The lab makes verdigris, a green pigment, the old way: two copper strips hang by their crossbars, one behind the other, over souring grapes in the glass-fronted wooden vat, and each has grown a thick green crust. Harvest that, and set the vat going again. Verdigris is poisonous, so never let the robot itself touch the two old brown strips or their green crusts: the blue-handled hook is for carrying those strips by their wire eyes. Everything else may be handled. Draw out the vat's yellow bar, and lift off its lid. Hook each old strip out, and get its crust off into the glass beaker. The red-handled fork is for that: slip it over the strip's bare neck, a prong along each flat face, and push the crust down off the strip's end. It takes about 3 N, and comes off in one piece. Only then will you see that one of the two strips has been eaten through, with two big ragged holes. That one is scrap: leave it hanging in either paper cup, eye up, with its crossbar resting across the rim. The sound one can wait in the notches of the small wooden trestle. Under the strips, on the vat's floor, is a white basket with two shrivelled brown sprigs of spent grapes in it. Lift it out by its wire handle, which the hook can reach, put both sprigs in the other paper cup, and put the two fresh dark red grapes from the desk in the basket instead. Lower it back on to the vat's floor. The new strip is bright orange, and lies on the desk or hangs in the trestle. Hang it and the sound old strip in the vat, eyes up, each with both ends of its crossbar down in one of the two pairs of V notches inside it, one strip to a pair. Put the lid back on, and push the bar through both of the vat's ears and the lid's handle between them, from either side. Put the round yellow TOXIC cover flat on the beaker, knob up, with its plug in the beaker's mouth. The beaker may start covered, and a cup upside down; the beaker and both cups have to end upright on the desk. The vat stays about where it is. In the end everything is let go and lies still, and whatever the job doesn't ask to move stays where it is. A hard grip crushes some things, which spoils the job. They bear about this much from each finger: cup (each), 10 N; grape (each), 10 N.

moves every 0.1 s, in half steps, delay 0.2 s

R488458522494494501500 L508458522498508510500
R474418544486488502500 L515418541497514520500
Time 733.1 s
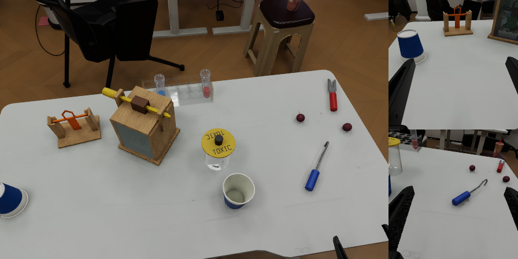C557 R580632275478496597597489522094 L421633247486494599599502514094

R459404562480482501500 L520404558496518522500
R452410567478482498500 L522406563496518524500
R443422571476484498460 L524416571495518528460
R423430572476476496460 L525414577499520528460
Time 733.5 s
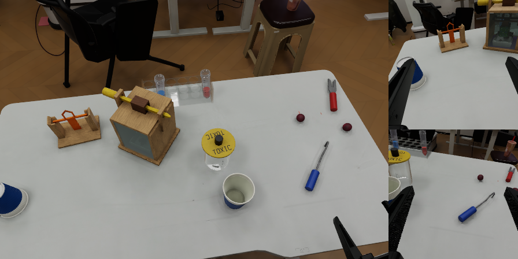C557 R574614286469507595595493531087 L425615258499494600598520502087

R421454562481476495465 L524438571498518524465
R442472557483488495484 L510456563501508520484
R441484549485486495494 L515466555501510518494
R458486533490490496500 L514478539500508512500
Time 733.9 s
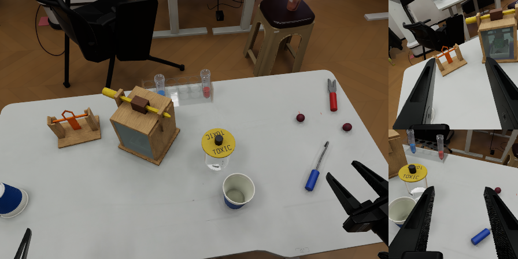C557 R561605298458520589590495544046 L429603271511495599592537492045

R455496535489492496500 L511480540500508512500
R445502539485490493500 L514480547501510518500
R435506548483486493500 L515476555503510519500
R454506533489490494500 L511488542500508512500
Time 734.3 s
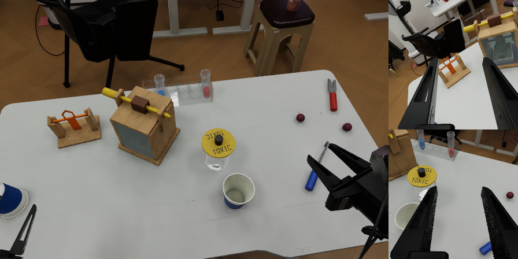C557 R553604304454526585587496549046 L431599278517496598587547487045

R456512531489492494500 L511492542500508514500
R446518533487490492500 L512492549501508518500
R436524542483488491500 L513488555505508519500
R452524530487490494500 L509498542502506513500
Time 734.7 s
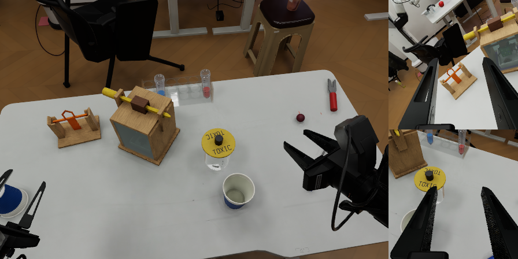C557 R542606313450537578584497555046 L434596289524497597579559482045

R457526527489492492500 L509500542500508512500
R451534528488490490500 L512502549501508518500
R439540534484488489500 L511498557505508521500
R455536525485492491500 L509506542502506514500
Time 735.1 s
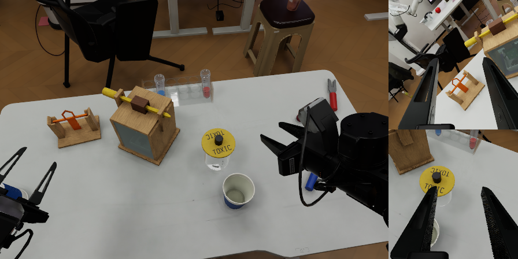C557 R533611319448546572580498560046 L436596298530499596570568479045

R462540520487492492500 L507508542502506513500
R458548519486490489500 L510512548503508519500
R454558523484490485500 L509510554505508521500
R465550516486492487500 L507514542500504512500
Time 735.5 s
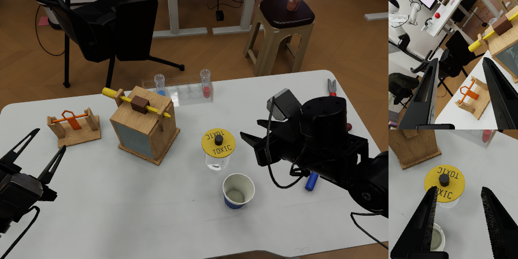C557 R525619324447555564577499564046 L438597307534501594559577477045

R472552509486492489500 L505514541502504513500
R474562508484490487500 L508518548503506521500
R472572509480490484500 L509520556505508521500
R481558505484494487500 L507520540500506512500
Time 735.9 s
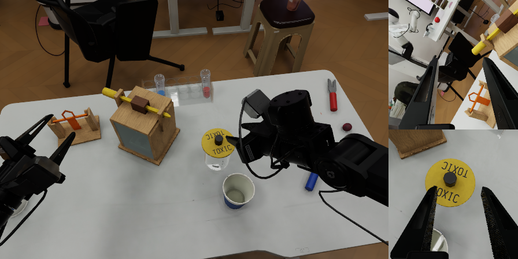C557 R520630326449566555573500568046 L439600316538504593548585477045

R490524500495496493500 L505524543501504516500
R494502497 L507528554504506525500
R496498497 L507530556505508521500
R496498497 L504542558501508520500
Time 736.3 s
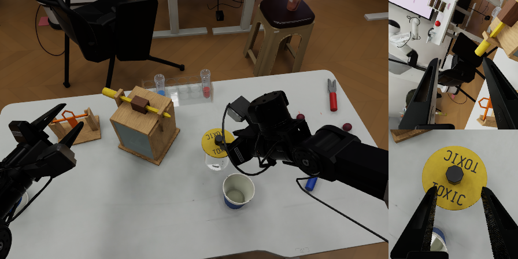C557 R519636327451571551572500569046 L440605325541507591534591477045

R496498497 L502542559502506525500
L503538555503504521500
L501542553503504521500
L499546553504506523500
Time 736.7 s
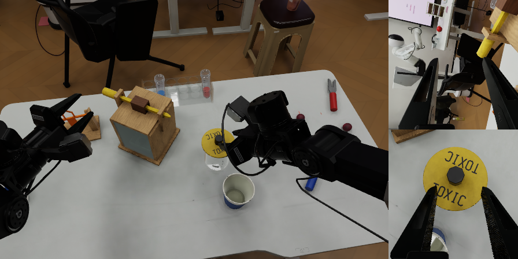C557 R518636327451571551572500570046 L441611335543512590520596478045

L499544551503506521500
L499530532500502512500
L498522524500500510500
L498522524502502513500
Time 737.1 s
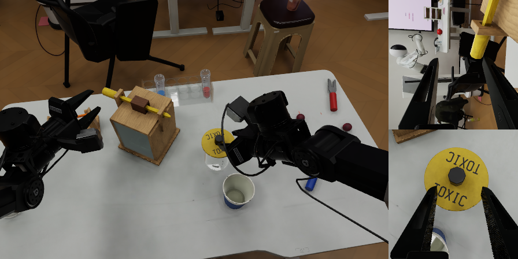C557 R518636327451571551572500570046 L441620344544516588505598479045

L498520524502502511500
L499524520499500508500
L497520516499500506500
L498512514501500506500
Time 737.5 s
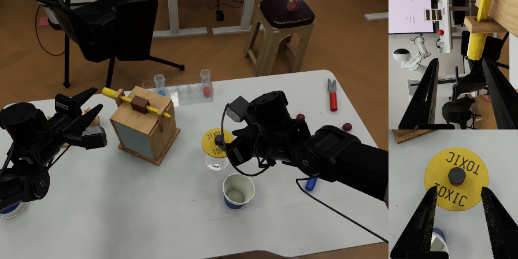C557 R518636327451571551572500570046 L441623348544518588497598481045

L498512514
L498512512499500504500
L498514512501500506500
L498512510
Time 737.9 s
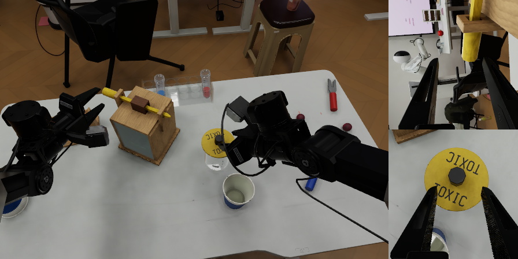C557 R518636327451571551572500570046 L441625350544519588493598482045

L499508506
hold
hold
hold
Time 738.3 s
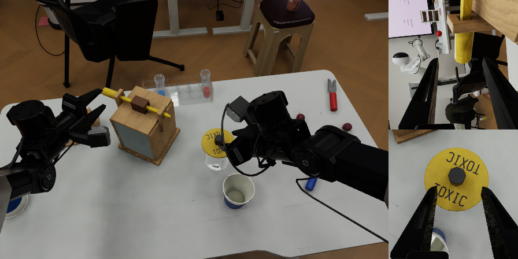C557 R518636327451571551572500570046 L441627351544520587492598481045

hold
hold
R490516510 L506504513
R481532519 L514510527
R474546524 L519518534
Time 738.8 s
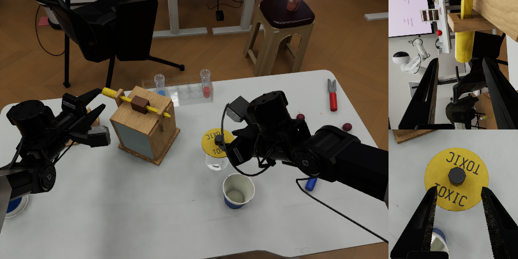C557 R518635327450570551571500570046 L440626352543520588492598482045

R474554524 L521520532498502502500
R485534514498500500460 L513514518498500502460
R495516503498500500460 L507504507500500500460
R500504500498500500470 L504502501500502500470
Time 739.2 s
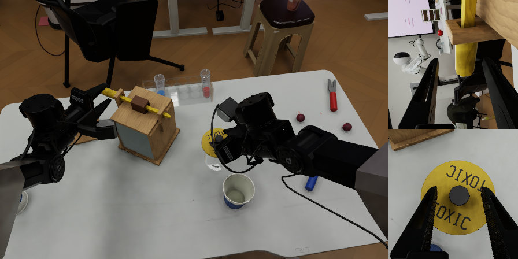C557 R513643332450570551571500571031 L443629358543520588491598482030

R500500500500500500480 L502500500500502500481
R502502500500502500480 L502500498498500500481
R502504500498502500480 L502500498498500500481
R501472504500498502490 L487500506
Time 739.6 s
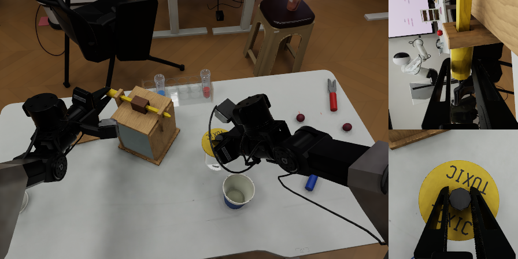C557 R513643332450570550571500571021 L443629358543520588491598482020

R503444507 L471500513
R517430521505490505490 L452496522
R528426535511484508490 L432498529
R540440541509490508490 L428498530502494500490
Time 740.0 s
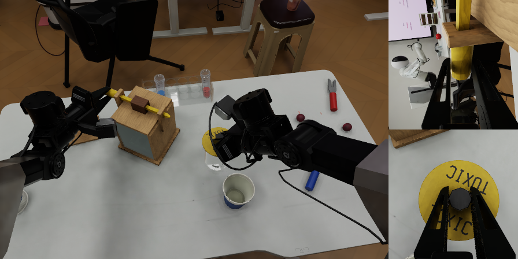C557 R513637332447571547567501574021 L442629359546521586491598481020

R549464543507492505490 L432498527
R561482545506492503490 L434498527
R565494546504496503490 L432498529
R557518544 L432498529
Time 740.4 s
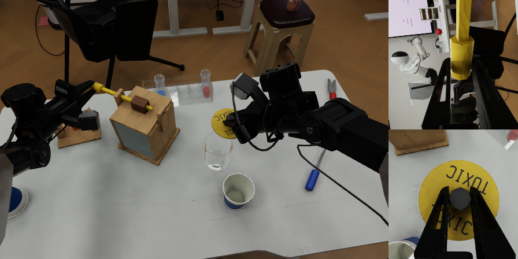C557 R523628340440565546559499581021 L427629366545520587491598482020

R549544543498500498490 L432498529
R544552538 L434498527
R528564529494504497490 L432498529
R512572524494506497490 L432498529
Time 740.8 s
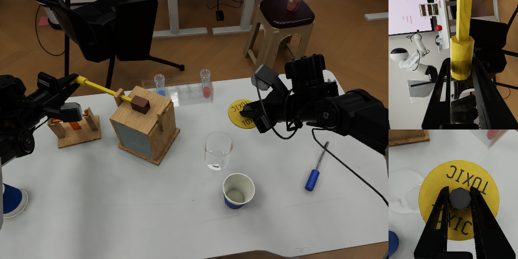C557 R531633347439565545558498581021 L416629370544520587491598482020

R505574519494504497490 L432500527
R497576516494504497490 L459500515
R493576515496504497490 L483500505
R490570512496504497490
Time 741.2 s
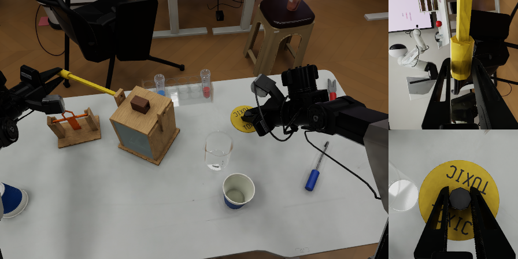C557 R532646351441567545560499580021 L404629375543520588491598482020

R491550505
R493540503496502497490
R495534505
R495532505
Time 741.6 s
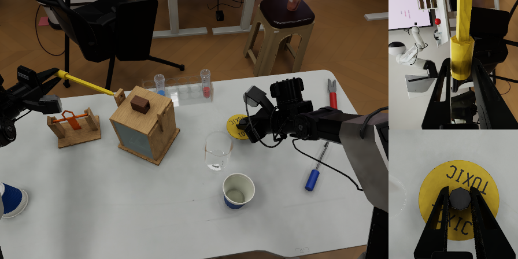C557 R531658353444570545562500578021 L404630375543520588491598481020

R495530503
R498526502
R498520502
R500518502
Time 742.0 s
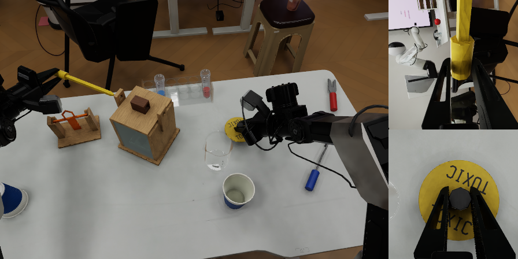C557 R530662354444569545562500578021 L404630375543521588491598481020

R500518500
R500518500
R500518500
R500510500
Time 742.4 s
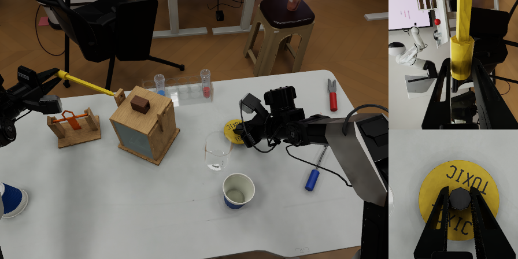C557 R530665354444569545562500578021 L404630375543521588491598481020

R500506500
hold
hold
hold
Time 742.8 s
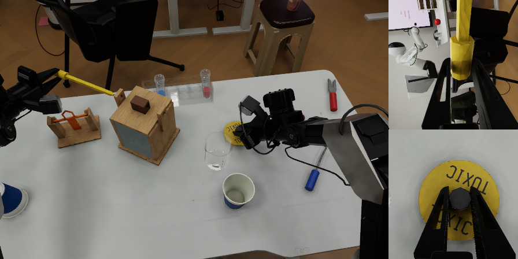C557 R530666354444569545562500578021 L404630375543521588491598481020

R500500502500502500522 L489478484496498497490
R500500500500502498522 L479454468495496495490
R500500500500500498517 L470434460495494495490
L471452471498494498490
L485474459490494498490
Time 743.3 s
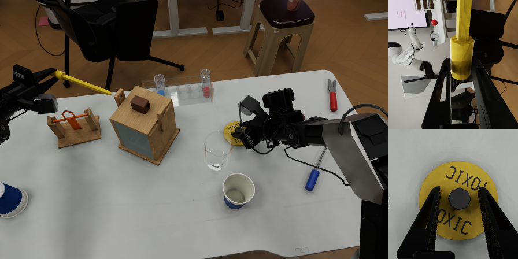C557 R530666354444570545563499578041 L403623371543523587493597478020

L494486438480492497490
L496492426474492496490
L494484452486494500490
L500500453486494502490
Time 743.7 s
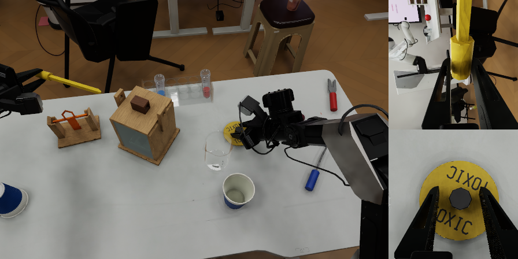C557 R530667354444570545563500578042 L402619360541532586496594467020

L510520441477494502490
L513530435471494501490
L517528438471494503490
L523528437473494504490
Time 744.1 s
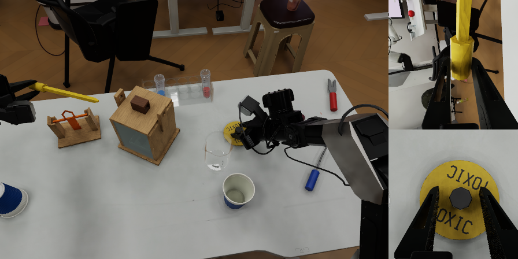C557 R530667354445570545563500578042 L402621350537544582496589454020

L524528443475496504490
R507486495 L524538445473496505490
R512470492 L524544445471494505490
R512466492 L523538451475496504490
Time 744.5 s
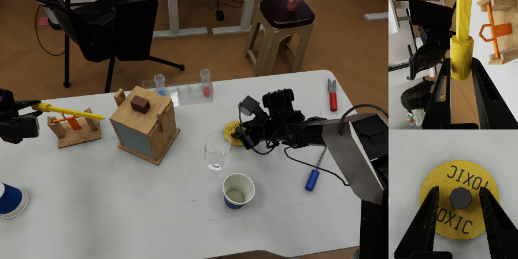C557 R530666353445571544563500578042 L407627337531561573495578437020

R513460494 L522540453473496505490
R515460492 L523548449468496507490
R511464494 L521540459475498504490
R506478499 L519544461475496506490
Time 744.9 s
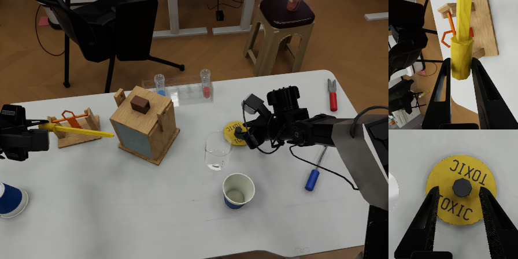C557 R533661351445571544563500578042 L411634329527573562494566425020

R502492500 L520552457468494509490
L520540467475496506490
L517542470475496506490
L514556464466494510490
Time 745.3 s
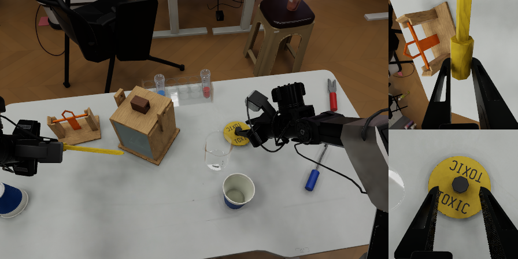C557 R533658351445571545563500578042 L415641321522584549493552415020

L517568462460496511490
L515568472461496512490
L507562481461494514490
L502558488463494514490
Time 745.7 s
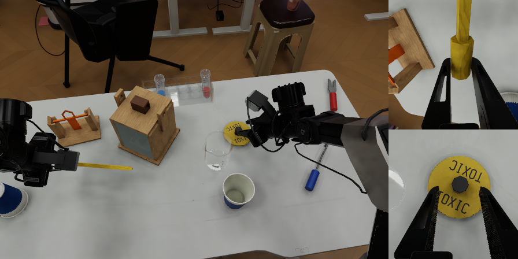C557 R533658351445571545563500578042 L417653314512596525494526404020

L500538498478496508490
L496534501483498505490
L492532501483496507490
L491530505485496508490
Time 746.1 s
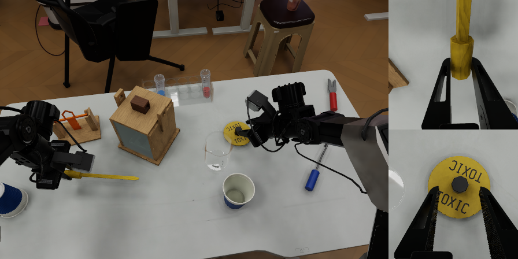C557 R533658351445571545563500578042 L417661313506599509494510401020

L495530503487498506490
L496524501491498505490
L498520500
L498520500
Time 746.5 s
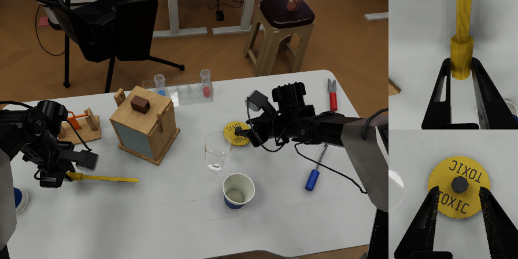C557 R533658351445571545563500578042 L416666313502600501496501400020

L498518500
L498520498
L498516498
L498510498
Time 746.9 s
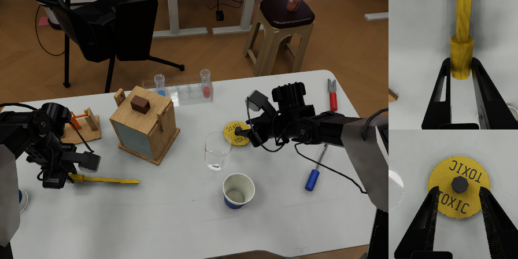C557 R533658351445571545563500578042 L416668313502600501496501400020

L498504500
L498504500
L498504500
L498504500
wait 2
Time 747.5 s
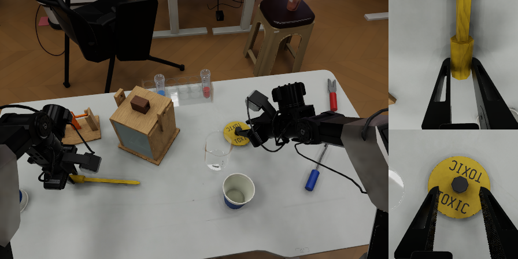C557 R533658351445571545563500578042 L416669313502600501496501400020

hold
L500502500500500500522
L498502500500500500522
L500500500500500500517
L500500500
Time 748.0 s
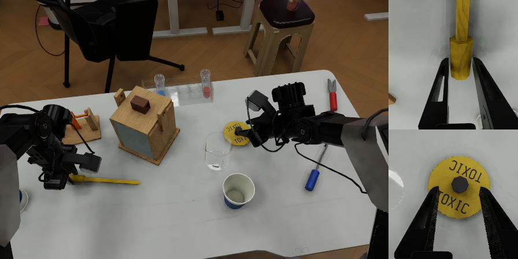C557 R533658351445571545563500578042 L416669313502600501496501400039

hold
hold
hold
L500462500
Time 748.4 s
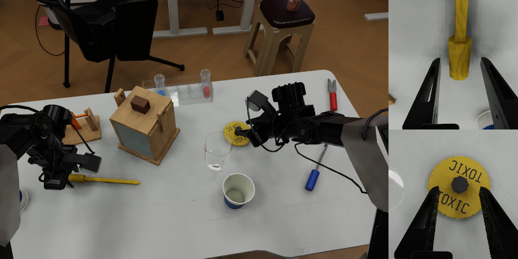C557 R533658351445571545563500578042 L416669313502600500496500400040

L498422500
L504416511510488491500
L509426520519478483500
L515440517518476479500
L520446516518474479500
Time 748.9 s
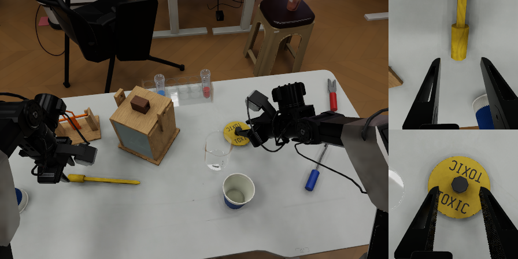C557 R533658351445571545563500578042 L418657314507600505504505400040

L529446519518474479500
L535442522518474479500
L540442525518476479521
L547442524518476479521
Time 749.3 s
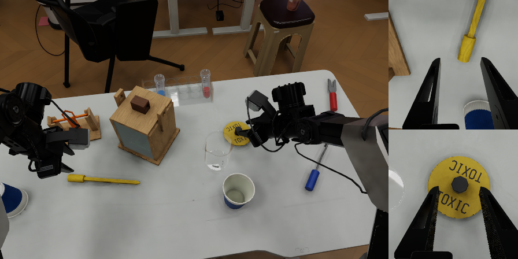C557 R533658351445571545563500578042 L423647317520596518525512404040

L552444527518476479511
L554444528518478479500
L556448530518478477500
L556450530518476477500
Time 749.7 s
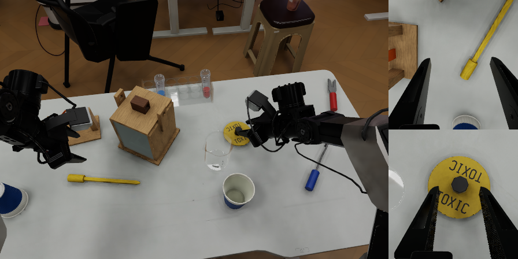C557 R533658351445571545563500578042 L434636324531589535548517414061

L556456526516478478500
L559460524514478478500
L556466526514478476500
L554470528514478476500
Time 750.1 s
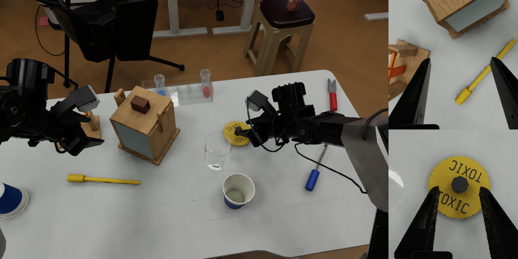C557 R533658351445571545563500578042 L443628329535580548565517425061

L550476527514476478500
L549482525514478480500
L533490512508488487500
L525496510506490489500
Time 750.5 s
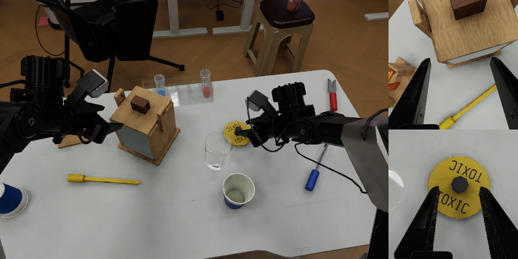C557 R533658351445571545563500578042 L454623336538568563580511441061

L522494516506484487500
L524496516508486487500
L519498507505492493500
L513500506503494494500
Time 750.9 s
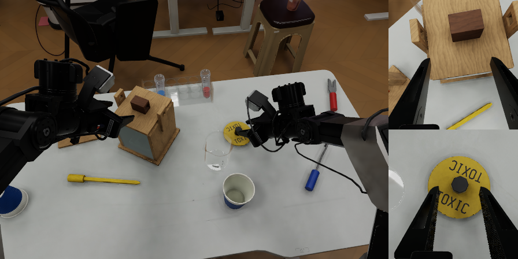C557 R533658351445571545563500578042 L458622339537562569586506449061

L513498508505492493500
L512500510506492491500
L513502506503492492500
L511500508503492492500
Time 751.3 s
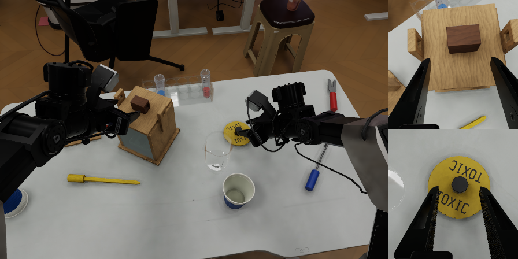C557 R533658351445571545563500578042 L460623341536558573589503454061

L513500506503494492500
L508500503
hold
hold
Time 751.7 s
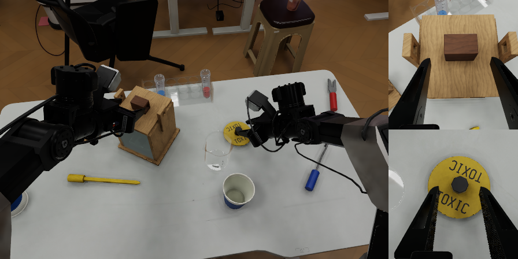C557 R533658351445571545563500578042 L462623342535556575591500458061

hold
L506510515
L513524529
L516534537
L518542538
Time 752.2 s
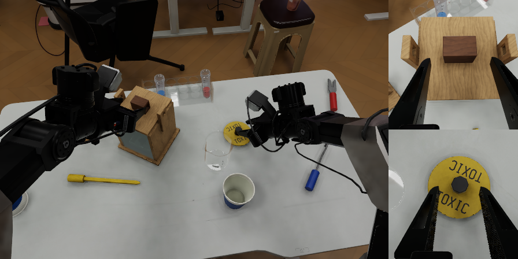C557 R533658351445571545563500578042 L463625345535555576591500458061

L510522524500500500460
L504504511502500500460
L502498502502500500460
L500492502502500500461
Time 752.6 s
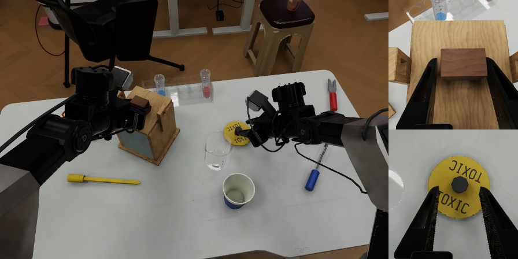C557 R533658351445571545563500578042 L465631349535556575591500458040

L500492502502500500461
L502494500502500500461
L502468500
L502442500
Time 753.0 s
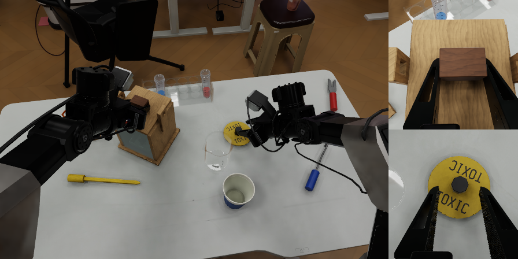C557 R533658351445571545563500578042 L465630349534557575591500459040

L485414495506496499490
L467406488506492499490
L447428479504488501490
L430446480506484501490
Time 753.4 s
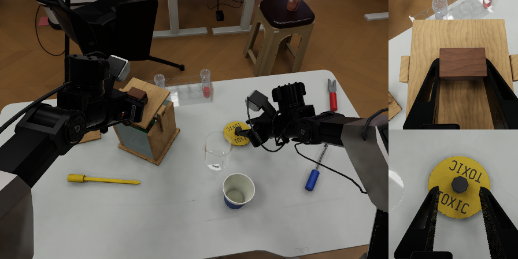C557 R533658351445571545563500578042 L462617347532556576592501461040

L427466475504484501490
L452484484502490500490
L450488485502490500490
L436488483502488500490
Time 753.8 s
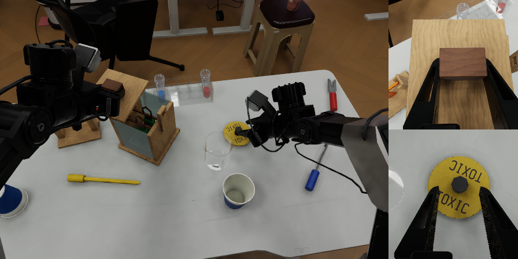C557 R533658351445571545563500578042 L451611343525554580595502469040

L422480481502486500490
L447482487504490501490
L449488489502492500490
L437496487500492500490
